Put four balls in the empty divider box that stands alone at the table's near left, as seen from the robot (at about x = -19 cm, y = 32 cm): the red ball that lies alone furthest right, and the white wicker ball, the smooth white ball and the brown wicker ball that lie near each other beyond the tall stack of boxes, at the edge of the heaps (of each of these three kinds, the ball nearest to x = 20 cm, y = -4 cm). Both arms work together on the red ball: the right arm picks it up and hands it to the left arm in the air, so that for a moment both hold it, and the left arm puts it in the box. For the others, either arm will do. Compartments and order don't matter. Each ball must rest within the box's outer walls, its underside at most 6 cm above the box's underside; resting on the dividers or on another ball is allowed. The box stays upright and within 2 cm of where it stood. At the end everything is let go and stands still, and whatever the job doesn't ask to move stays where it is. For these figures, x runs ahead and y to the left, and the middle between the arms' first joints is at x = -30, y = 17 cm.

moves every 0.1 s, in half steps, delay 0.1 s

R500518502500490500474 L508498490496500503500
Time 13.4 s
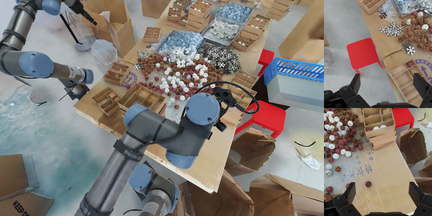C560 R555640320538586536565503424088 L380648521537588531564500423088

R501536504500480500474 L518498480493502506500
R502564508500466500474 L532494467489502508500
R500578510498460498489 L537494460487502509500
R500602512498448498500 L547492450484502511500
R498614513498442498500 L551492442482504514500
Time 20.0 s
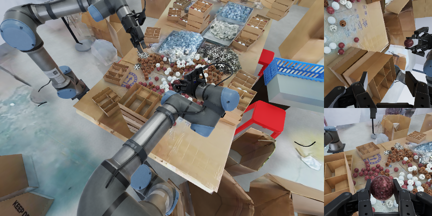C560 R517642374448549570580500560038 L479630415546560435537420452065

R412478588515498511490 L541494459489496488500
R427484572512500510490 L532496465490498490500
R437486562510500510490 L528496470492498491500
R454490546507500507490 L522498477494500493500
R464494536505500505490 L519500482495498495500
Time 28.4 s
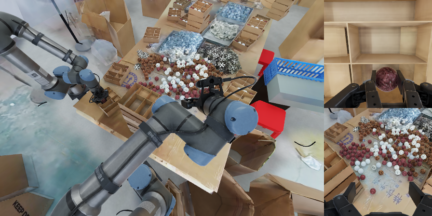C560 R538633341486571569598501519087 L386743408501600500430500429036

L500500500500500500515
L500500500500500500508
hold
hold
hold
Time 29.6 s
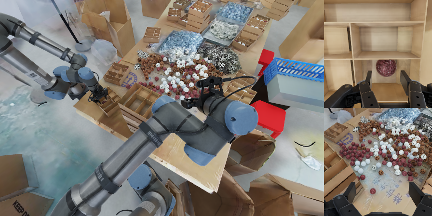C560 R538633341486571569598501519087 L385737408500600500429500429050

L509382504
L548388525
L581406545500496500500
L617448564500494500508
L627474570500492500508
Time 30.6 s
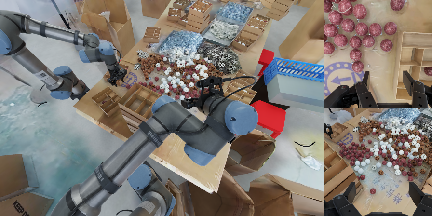C560 R538633341486571569598501519087 L425712429500600500435500424058

L647496549500492500500
L648500535500492500500
L650502526500492500500
L650504506500490500500
L651504491500492500500
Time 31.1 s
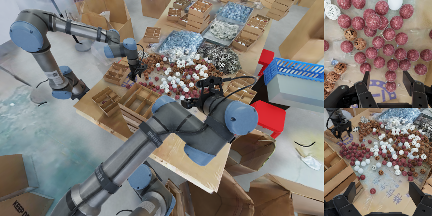C560 R538633341486571569598501519087 L459712439500600500440500420058

L646506466500492500500
L644508454500492500500
L635510431500492500500
L631510420500492500500
L621510404500492500500
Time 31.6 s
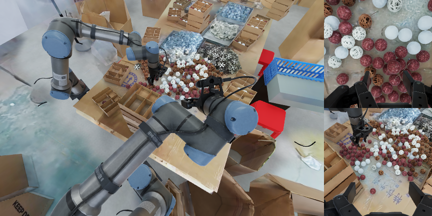C560 R538633341486571569598501519087 L491713429500600500446500416058

L618512400500492500500
L614512397500492500500
L612512399500492500500
L603520407
L593528416
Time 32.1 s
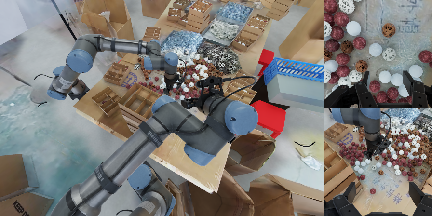C560 R538633341486571569598501519087 L518716407500600500451500413058

L569546437
L550556453
L524558477
L512548487
L502528498
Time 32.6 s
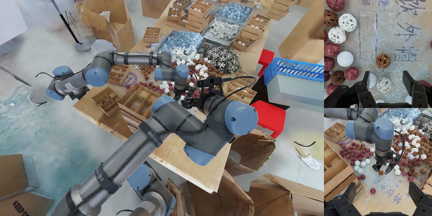C560 R538633341486571569598501519087 L531726396500600500451500413058

L500514498
hold
hold
L502520498
L504540499
L504562499
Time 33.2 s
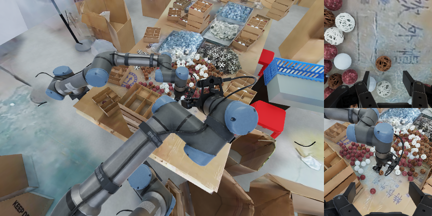C560 R538633341486571569598501519087 L531730396500600500451500413058

L504568499
L502564500
L500556500
L498540500
L500530500
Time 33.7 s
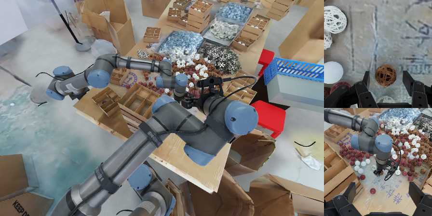C560 R538633341486571569598501519087 L532743396500600500451500413058

L500516500
L500508500
L500502500500500500460
L502498500500500500460
L502498500500500500460
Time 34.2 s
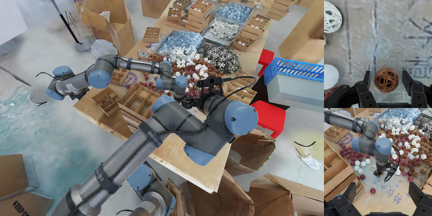C560 R538633341486571569598501519087 L532747396500600500451500413048

L500500500500500500460
L500500500500500500468
L500500500500500500468
L500500500500500500468
hold
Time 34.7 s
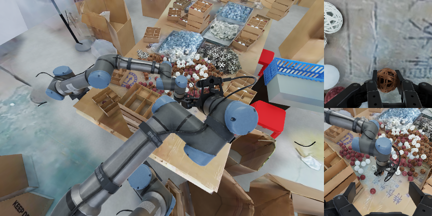C560 R538633341486571569598501519087 L532747396500600500451500413032

hold
L500482500
L500466500
L500436500
L502416500
L491394508
L483382518
L450392547500506498490
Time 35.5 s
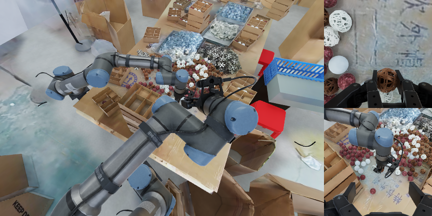C560 R538633341486571569598501519087 L531731396500600500451500413032

L425410573500508500490
L397446595500510500490
L396466599500508498490
L388484603500510498490
L386486601500510498490
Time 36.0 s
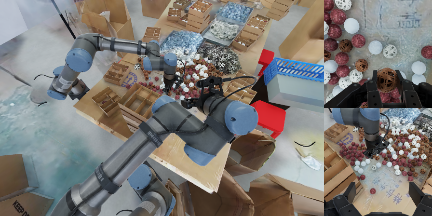C560 R538633341486571569598501519087 L512717413500600500446500416032

L380488594500510500490
L377488588500508498490
L371490576500510500490
L367488568500510498490
L359490547500510500490
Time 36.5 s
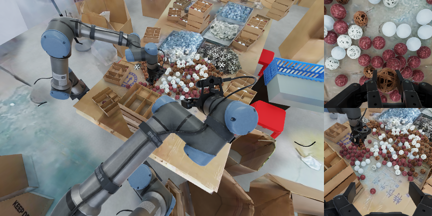C560 R538633341486571569598501519087 L483715433500600500440500420032

L354492536500508498490
L352496506500508500490
L354496487500510498490
L362498453500510500490
L364500436500510498490
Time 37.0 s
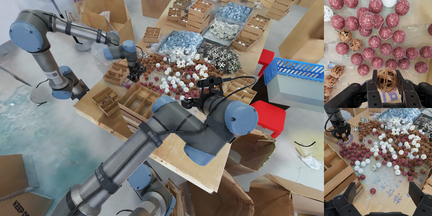C560 R538633341486571569598501519087 L450715436500600500434500425032

L373502420500510500490
L375504417500510498490
L387508419500506500490
L395512426
L421526443
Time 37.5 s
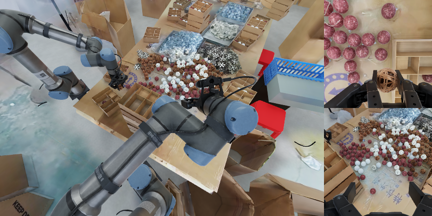C560 R538633341486571569598501519087 L422716419500600500429500429032

L435536454
L464542475
L481538486
L495524497
L498512498
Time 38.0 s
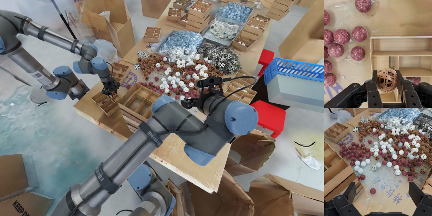C560 R538633341486571569598501519087 L411724412500600500429500429032

hold
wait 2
L500514500
L500530500
L500544500
L500544500
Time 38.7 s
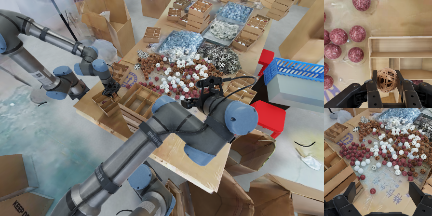C560 R538633341486571569598501519087 L411728411500600500429500429032

L500534500
L500524500
L502512500500502500518
L500506500500502500518
L500500500500500500518
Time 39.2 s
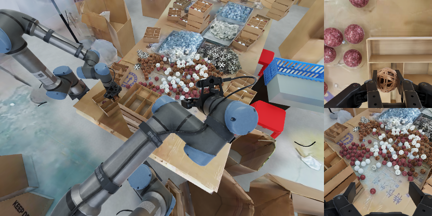C560 R538633341486571569598501519087 L411734411500600500429500429036

L500500500500500498511
hold
hold
hold
hold
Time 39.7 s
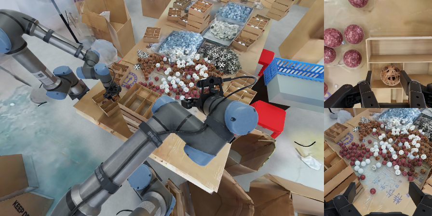C560 R538633341486571569598501519087 L411734411501600500429500430050

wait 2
L502482500
L502464500
L502436502
L503422504
L530410518500504500500
L556410533500510500500
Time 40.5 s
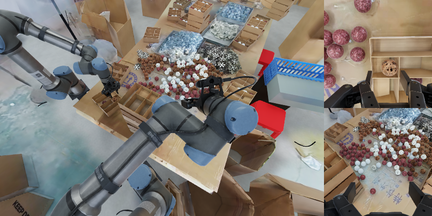C560 R538633341486571569598501519087 L412723412501600500429500430050

L596438558500528500500
L614468570500544502500
L633494573500554502508
L638496568500554500508
L644500554500552500507
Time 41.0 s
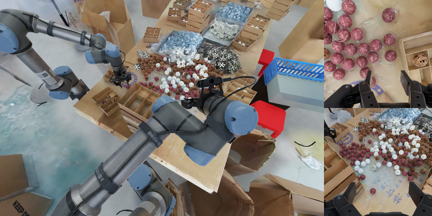C560 R538633341486571569598501519087 L435712425500600500412500452054

L646500546500552500500
L650504526500554502500
L651506518500554500500
L652510495500554500500
L651512479500552500500
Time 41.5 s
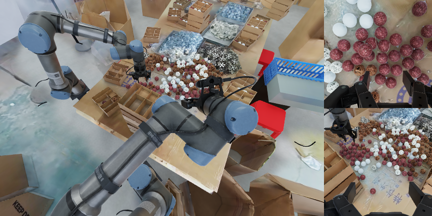C560 R538633341486571569598501519087 L469712433501600499400501492058

L648514455500554502500
L644516444500554502500
L638518435500554500500
L637520433500552500500
L624526438500540500500
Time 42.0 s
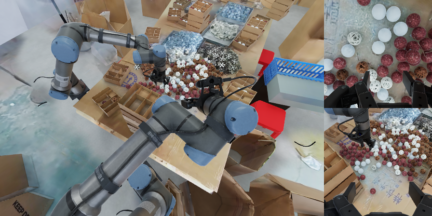C560 R538633341486571569598501519087 L503714423500600499406501533058

L614532440500530502500
L581550457500514502500
L561562467500506502500
L527562484
L516552491
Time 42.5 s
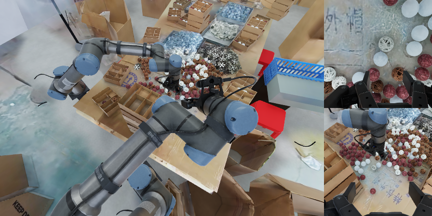C560 R538633341486571569598501519087 L523723413500600499412500548058

L502532498
L500518498
L498506498
L498506498
L500504498
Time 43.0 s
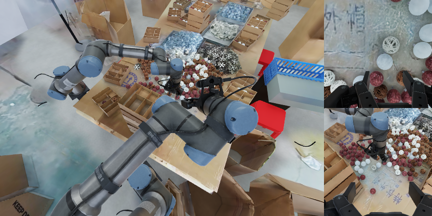C560 R538633341486571569598501519087 L524728412500600499412500548058

hold
hold
hold
hold
L498518498
L495538497
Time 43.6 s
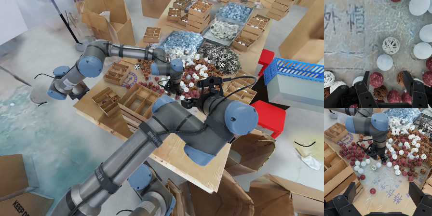C560 R538633341486571569598501519087 L524728412499600499412500548058

L493562495
L493570495
L495568497
L498558498
L500542500
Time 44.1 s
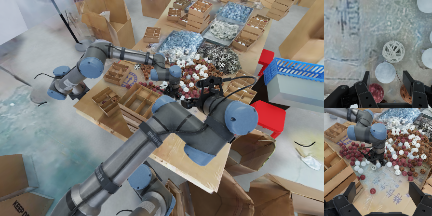C560 R538633341486571569598501519087 L523741411500600499412500548058

L500532500
L500518500
L500510500
L498504500500500500460
L498504500500500500460
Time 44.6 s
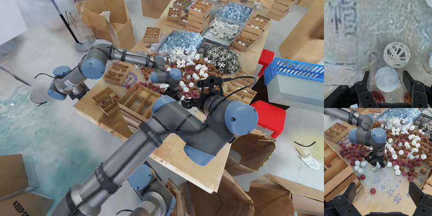C560 R538633341486571569598501519087 L523746411499600499412500548057

L500502500500500500460
L502498500500500498460
L500498500500500498463
L498502500500500500463
L500498500500500500463
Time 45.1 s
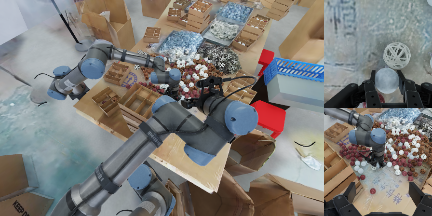C560 R538633341486571569598501519087 L523747411500600499412500548038

hold
hold
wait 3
L500482500
L500466500
L500436500
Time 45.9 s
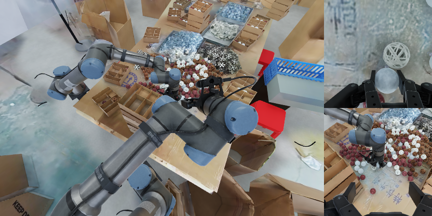C560 R538633341486571569598501519087 L523745411500600499412500548038

L502418500
L489394506500494500490
L478384513500488500490
L440392535500472500490
L408414551500462500490
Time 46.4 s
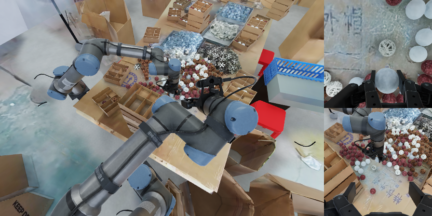C560 R538633341486571569598501519087 L520725412500600499410500544038

L377446566500452500490
L371468569500452500490
L365486567500452500490
L362488563500454500490
L357490552502454498490
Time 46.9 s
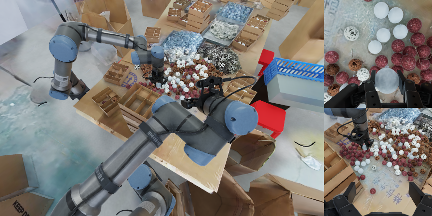C560 R538633341486571569598501519087 L493716426499600499400500510038

L356492546502452498490
L352494534500452500490
L351492529500452500490
L349494512500452500490
L349496502500452500490
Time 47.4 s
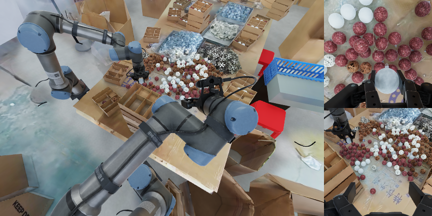C560 R538633341486571569598501519087 L459714435500600500404500473038

L350500486500452500490
L352502475500454500490
L355504462500454498490
L355504458500454500490
L367508458500466500490
